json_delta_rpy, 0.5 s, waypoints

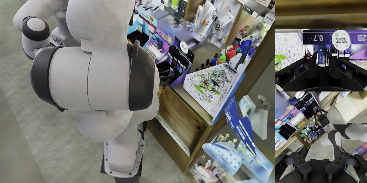R 184 -102 429, -1 -3 -100, -54 -84 3, 85. L 361 -173 69, 100 4 -6, -4 100 0, 22. Camera -125 -739 925, 27 52 -81, 88 -47 0

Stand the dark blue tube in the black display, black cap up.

{"right": {"position": {"x": 0.0, "y": -0.1, "z": 0.0}}, "left": {"position": {"x": -4.2, "y": -4.2, "z": -11.2}, "rotation": {"roll": -0.1, "pitch": -3.8, "yaw": -0.4}, "grip": 0.00}}
